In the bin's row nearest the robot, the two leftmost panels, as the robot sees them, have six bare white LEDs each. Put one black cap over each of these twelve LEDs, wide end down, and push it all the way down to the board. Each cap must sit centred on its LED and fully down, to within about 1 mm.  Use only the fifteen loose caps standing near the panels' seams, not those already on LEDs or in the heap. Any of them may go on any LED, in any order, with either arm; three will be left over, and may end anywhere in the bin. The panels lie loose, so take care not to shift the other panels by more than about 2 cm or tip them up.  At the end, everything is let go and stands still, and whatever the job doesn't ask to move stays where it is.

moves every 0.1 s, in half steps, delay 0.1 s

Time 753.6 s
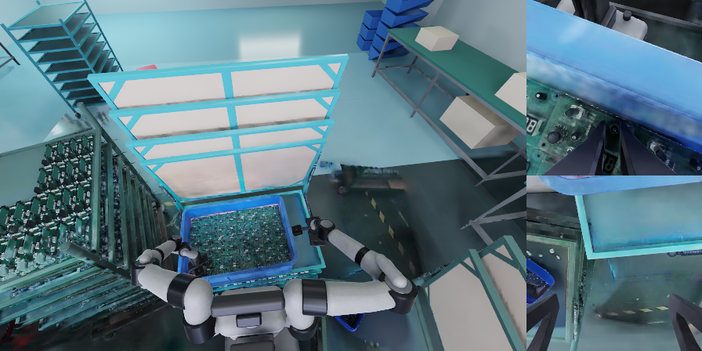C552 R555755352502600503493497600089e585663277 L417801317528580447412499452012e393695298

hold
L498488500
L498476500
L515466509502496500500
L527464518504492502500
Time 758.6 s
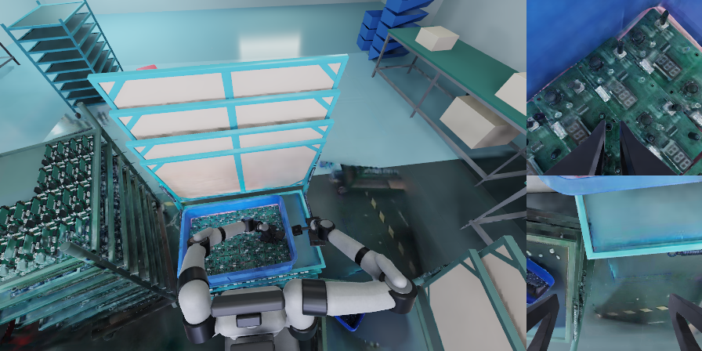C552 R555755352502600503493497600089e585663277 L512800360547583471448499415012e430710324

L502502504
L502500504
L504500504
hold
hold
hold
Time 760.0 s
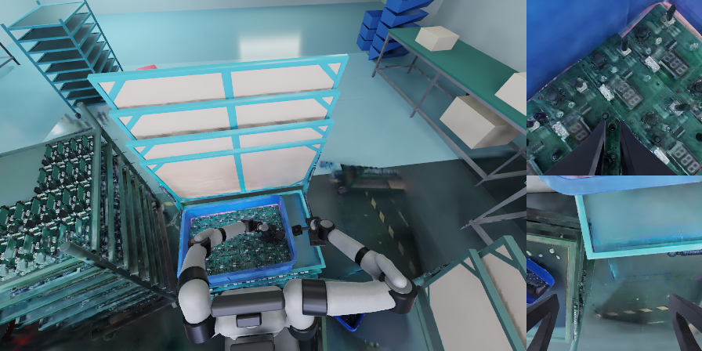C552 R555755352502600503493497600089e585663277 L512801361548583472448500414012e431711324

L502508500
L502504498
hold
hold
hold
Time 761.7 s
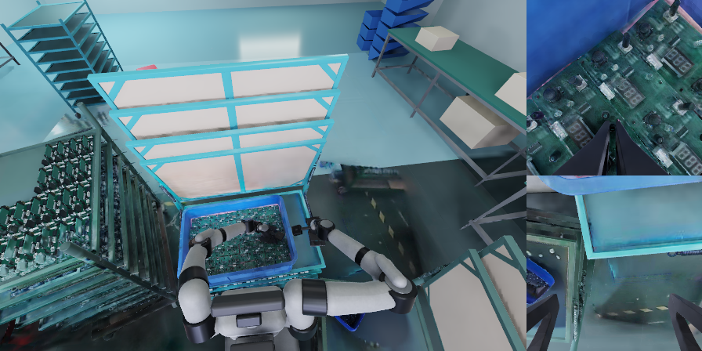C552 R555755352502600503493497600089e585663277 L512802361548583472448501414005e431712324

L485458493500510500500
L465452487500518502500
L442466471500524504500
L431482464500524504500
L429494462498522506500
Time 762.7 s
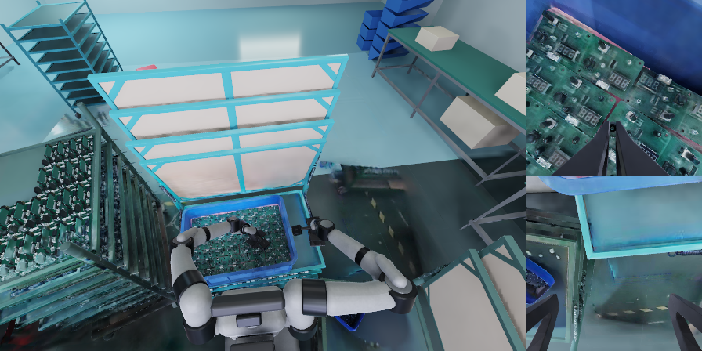C552 R555755352502600503493497600089e585663277 L492792347537583458424501435005e417700320

L431500460500524504500
L429500460498524504500
L429500462498524504500
L431502462500522504500
L431502460500522504500
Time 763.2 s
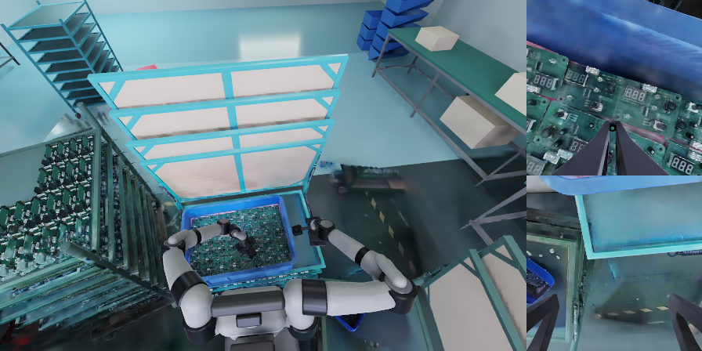C552 R555755352502600503493497600089e585663277 L476792337527583451412500452005e410697316

L429500460500524504500
L429500462500524504500
L431500462500524504500
L439500465498522502500
L446500469498520502500
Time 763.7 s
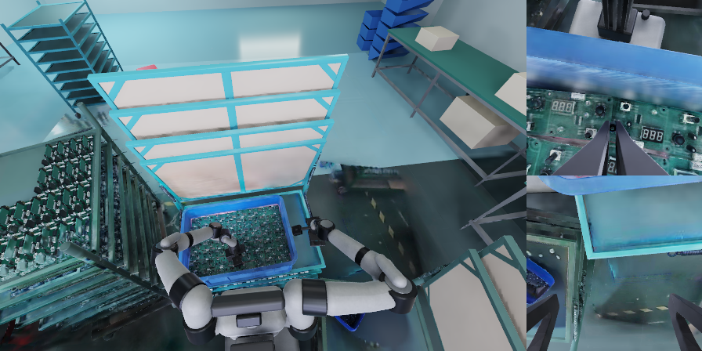C552 R555755352502600503493497600089e585663277 L461792327516583446404499471005e406693312

L460500479500514502500
L467508485500514504500
L477514488500514502500
L483516491500512502500
L493518493
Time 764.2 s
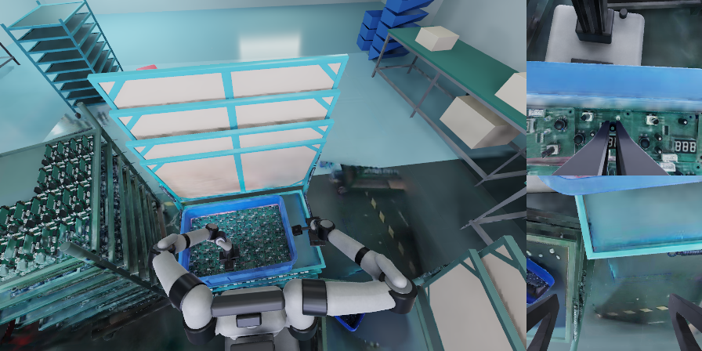C552 R555755352502600503493497600089e585663277 L453794323508583445401498483005e404693311

L500516498
L500516498
L500514498
L500512500
L500512500
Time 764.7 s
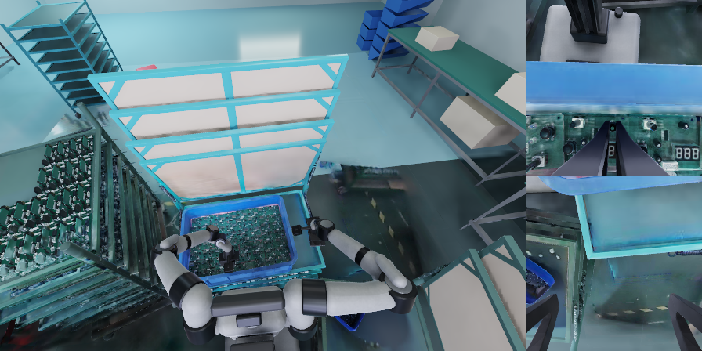C552 R555755352502600503493497600089e585663277 L452797322506582444401497485005e405695311

L500514500
L500510500
L502506500
hold
hold
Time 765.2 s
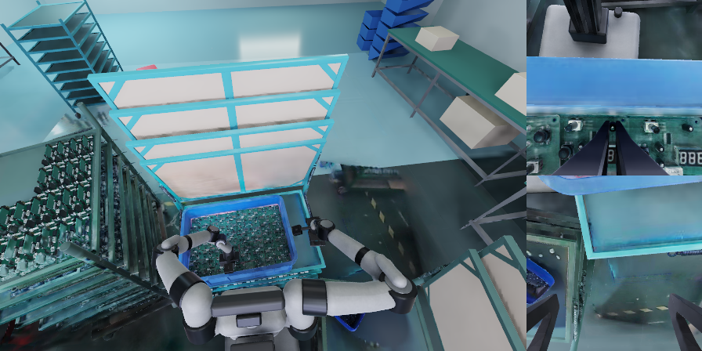C552 R555755352502600503493497600089e585663277 L452799321506582444401497485005e405697312

hold
hold
hold
hold
hold
hold
hold
L500502500
L502506502
L502506502
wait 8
L500502500
L500504500
L500506498
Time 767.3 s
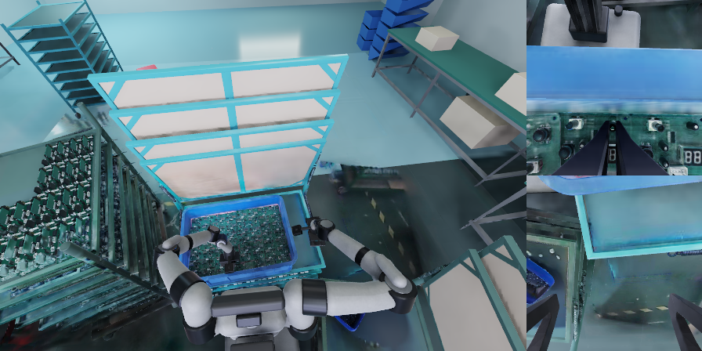C552 R555755352502600503493497600089e585663277 L452800322506582444401497485005e406698312

L500508498
L500508500
L500510500
L500510500
L498510498
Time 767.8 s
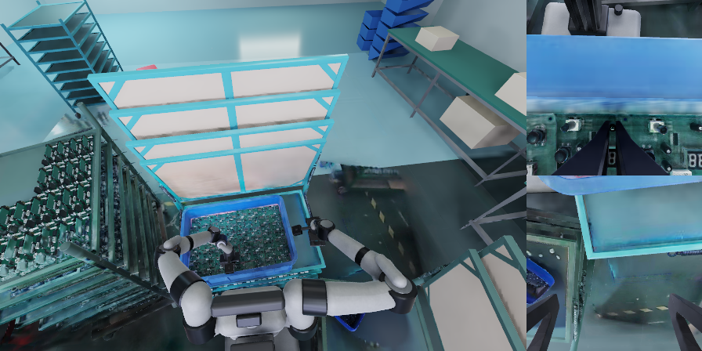C552 R555755352502600503493497600089e585663277 L452802322506582444401497485005e406699312

L496508496
L496506496
L496506496
L496506496
L496506496
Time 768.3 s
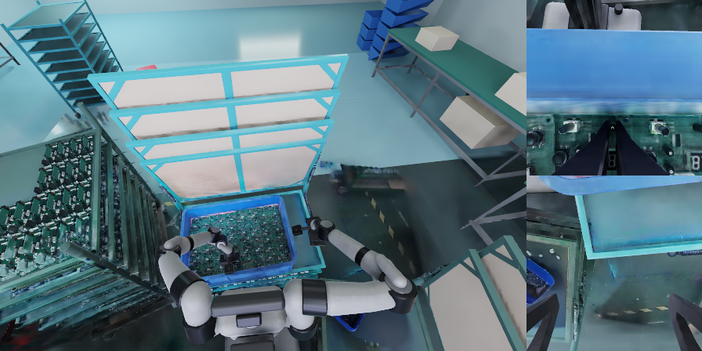C552 R555755352502600503493497600089e585663277 L452803322506583444401498486005e406700312

L496504496
L496504496
L496504496
L498504498
hold
L496506496
L495508494
L495510494
L494510496
L494512496
L493512493
L493512493
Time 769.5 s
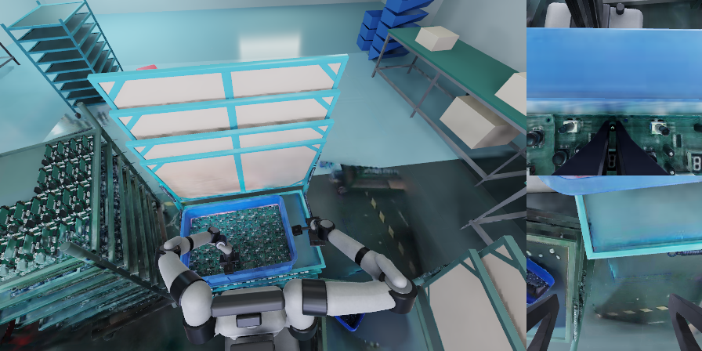C552 R555755352502600503493497600089e585663277 L452803322508583444401499486005e406701312

L493512493
L493512493
L492512495
L492512495
L492512495
L492512495
L493512493
L496502500500498502514
L501494506500498502506
L500494504
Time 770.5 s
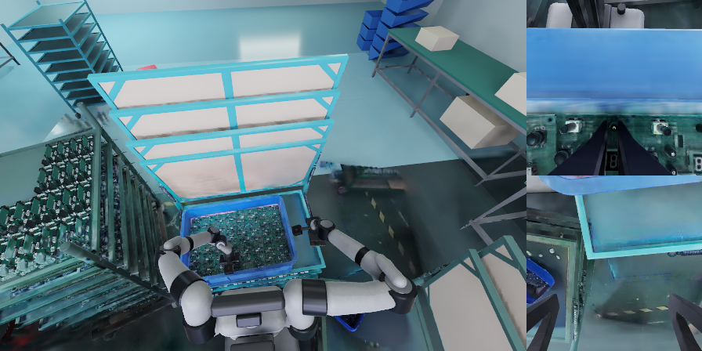C552 R555755352502600503493497600089e585663277 L452803322508583444401500485011e406701312

L496496504
L496498504
L496498502
L496496502
L496496502
L496486502
L498474502
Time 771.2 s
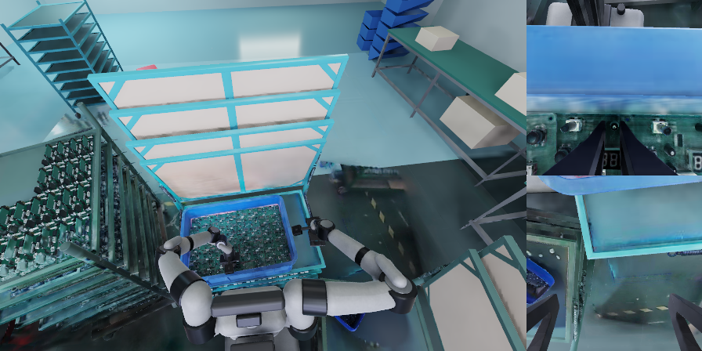C552 R555755352502600503493497600089e585663277 L452803322508582444401499485012e406700312

L500466504502494502500
L501464510502488502500
L504474524504476500500
L509486541506466501500
L512494547506460501500
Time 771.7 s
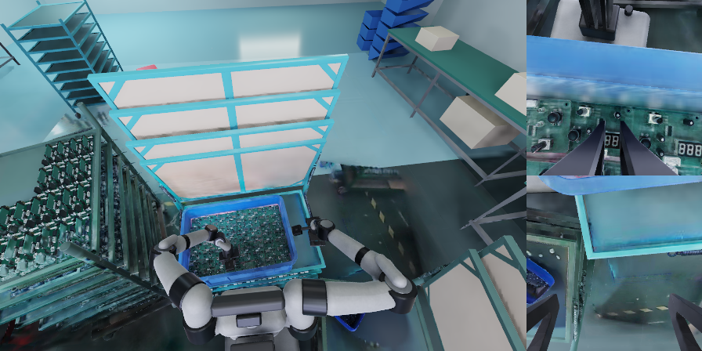C552 R555755352502600503493497600089e585663277 L452797325513583446404498473012e404695310

L516496550506460501500
L518496554506460499500
L518496552506462499500
L516498550506462501500
L516498550504462500500
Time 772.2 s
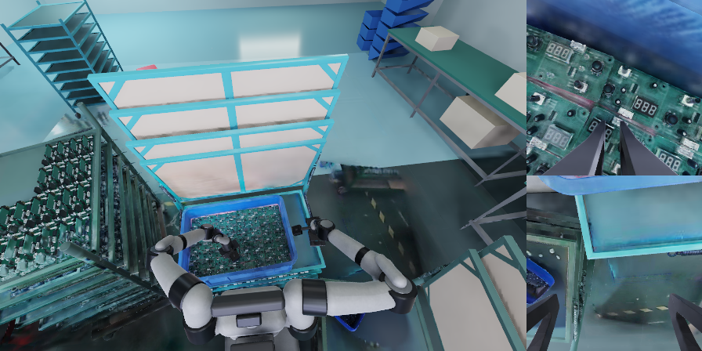C552 R555755352502600503493497600089e585663277 L456797337528586457418498442012e402693309

L520496550504462498500
L520496552506460499500
L518500546504462500500
L518498546504462500500
L522496550504462500500
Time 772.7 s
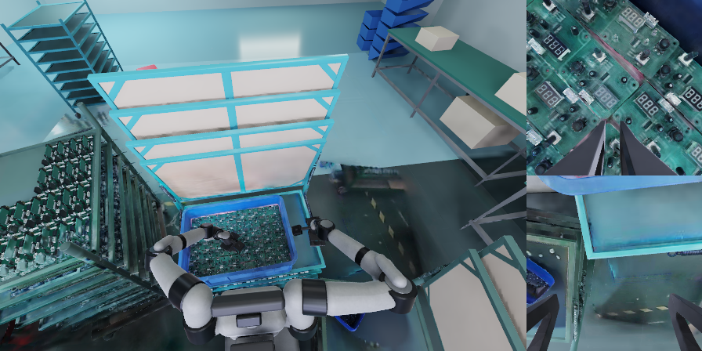C552 R555755352502600503493497600089e585663277 L459797349538588471442498418012e402693309

L524496546504462498500
L522498548504462498500
L524500546502464498500
L524500546502464500500
L524498548502462500500
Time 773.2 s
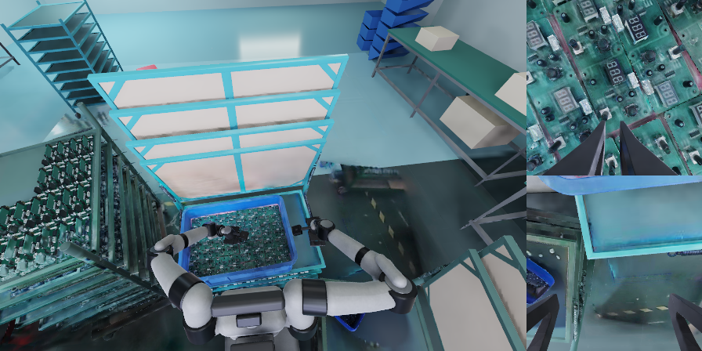C552 R555755352502600503493497600089e585663277 L462797361544589488473500404012e403694310

L524498546502464500500
L523498542502468500500
L518500528502478500500
L514504521502480500500
L512506521500478500500
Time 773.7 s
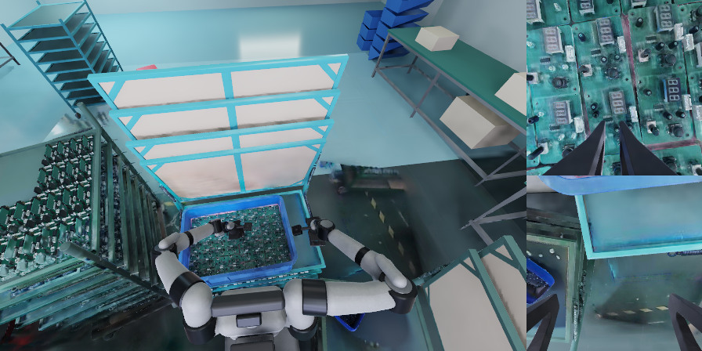C552 R555755352502600503493497600089e585663277 L465796371544590501500501400012e405696312

L514504521500478498500
L513502515502486498500
L505508508502490500500
L504510504500494500500
L506512504500496498500
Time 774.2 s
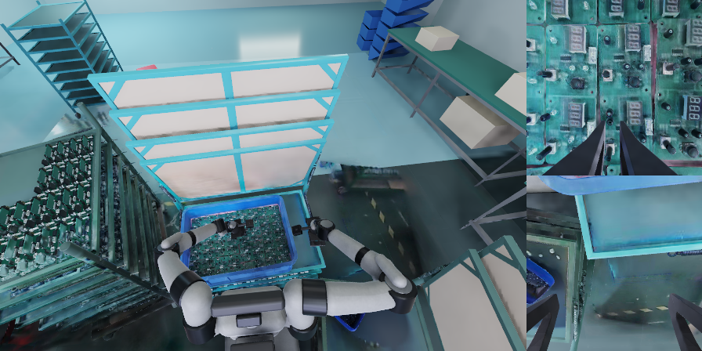C552 R555755352502600503493497600089e585663277 L467798374543590506513501401012e406699313

L505510506502496498500
L504510504
L506508502
L504504504
L506500504
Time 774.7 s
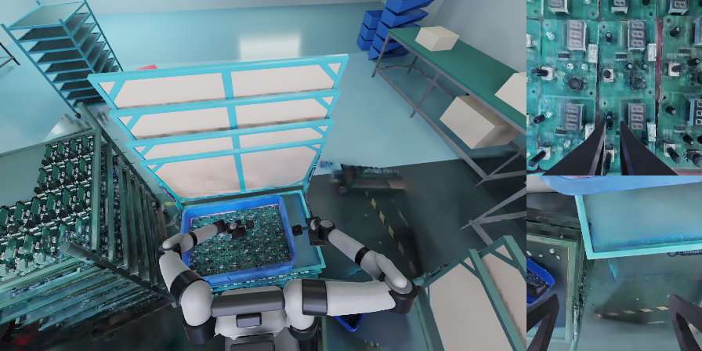C552 R555755352502600503493497600089e585663277 L467800374543590507515500401012e407700313

L504498504
L504498504
L504498504
L504500502
hold
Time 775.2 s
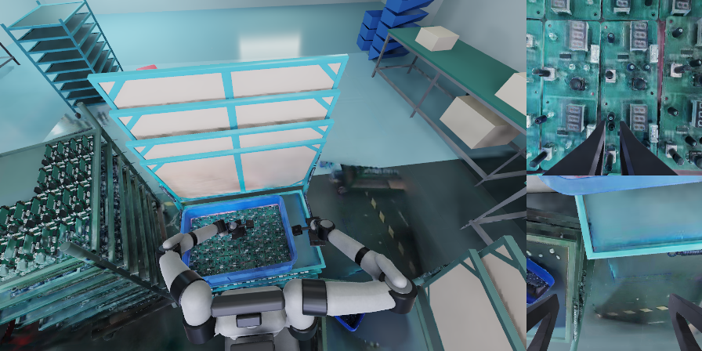C552 R555755352502600503493497600089e585663277 L467800375543590508515501401012e407701313

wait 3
L500502502
L502504502
L502506502
L502506500
L500508500
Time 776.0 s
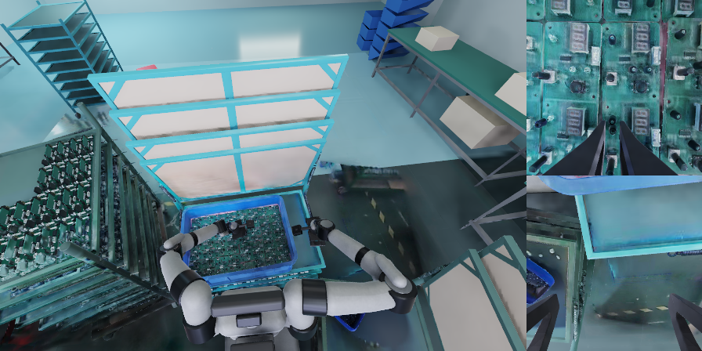C552 R555755352502600503493497600089e585663277 L468801375543590508515501401012e407702314

L500508500
L500504500
L500502502
hold
hold
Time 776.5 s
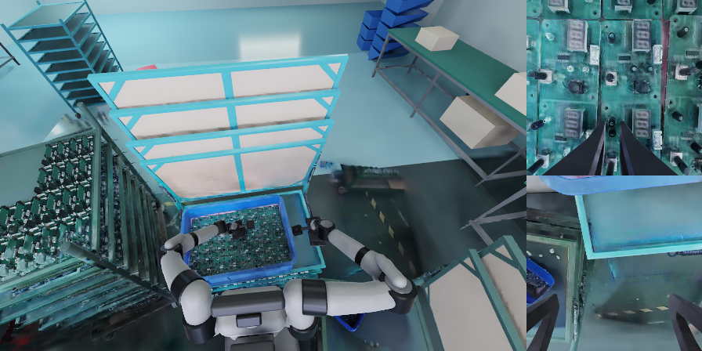C552 R555755352502600503493497600089e585663277 L468802375543590508515501401012e408702314

hold
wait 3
L500500498500500500494
L500500498500500500494
hold
hold
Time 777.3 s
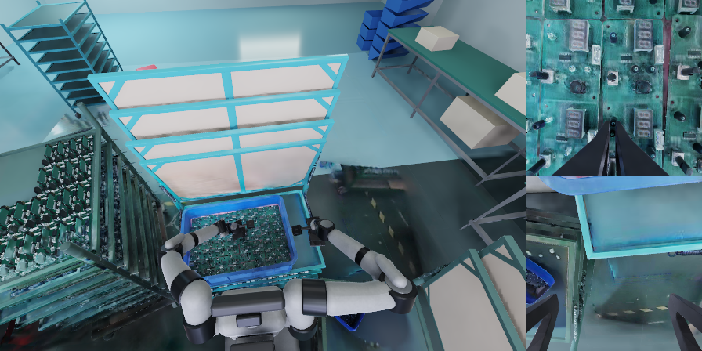C552 R555755352502600503493497600089e585663277 L468802375543590508515501401005e408702314

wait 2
L498488500
L498476500
L491458493500510500500
L481446488498520502500
L464458471498532502500
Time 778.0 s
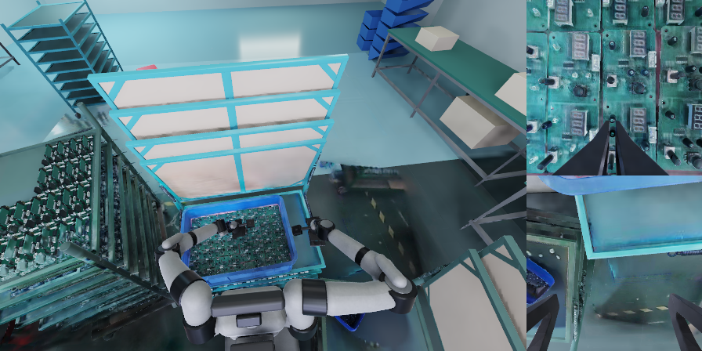C552 R555755352502600503493497600089e585663277 L468797374545589506511501401005e406699313

L455472460500536502500
L446490449498538502506
L446496449496538502500
L448496453498536502500
L448498453498536502500
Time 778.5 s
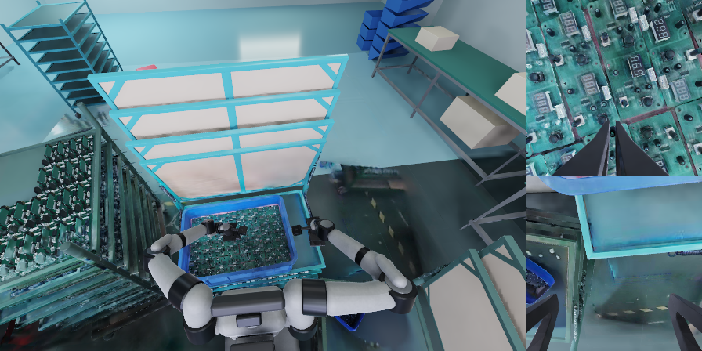C552 R555755352502600503493497600089e585663277 L459792363545589491478501402005e401692308

L444500451498536502500
L446500451498538502500
L446498451498538504500
L448498451498536504500
L448498451498536502500
